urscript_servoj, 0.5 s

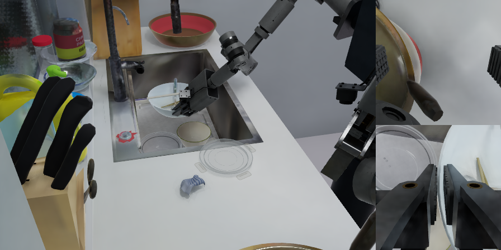R joints -48 98 68 -99 -20 123 25, 528 -253 -5, 46 -47 -75, -9 -87 48, 6. L joints -5 58 -82 -107 -105 149 -51, 395 397 316, 32 -1 -95, -67 -71 -21, 81. Camera 684 747 676, -15 -79 -59, -98 19 0
servoj([-0.8444, 1.7027, 1.1914, -1.7353, -0.3513, 2.1435, 0.4416]) # right
rq_move(237) # right
servoj([-0.0884, 1.0117, -1.4230, -1.8716, -1.8331, 2.6037, -0.8922]) # left
rq_move(0) # left

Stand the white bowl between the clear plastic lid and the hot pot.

servoj([-0.6611, 1.7598, 1.0603, -1.8374, -0.1750, 2.2050, 0.2862]) # right
rq_move(255) # right
